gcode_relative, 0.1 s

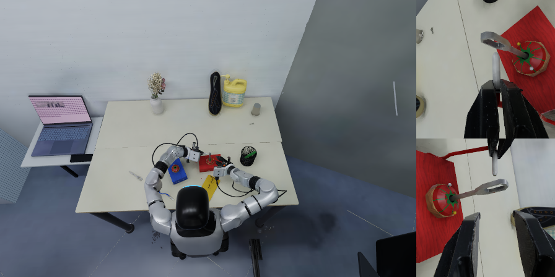R 345 -110 147, 75 57 -34, 49 -13 86, 24. L 395 -26 137, 25 -78 -58, -73 24 -64, 5. Camera -195 -49 1213, 54 -1 -84, -5 -100 -1

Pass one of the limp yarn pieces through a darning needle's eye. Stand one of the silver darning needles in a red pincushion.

T1 G91 G1 X0.0 Y0.0 Z0.0 A0.0 B0.0 C0.0 S23.5
T2 G91 G1 X-0.1 Y-2.1 Z-0.5 A0.0 B0.0 C-0.2 S0.0
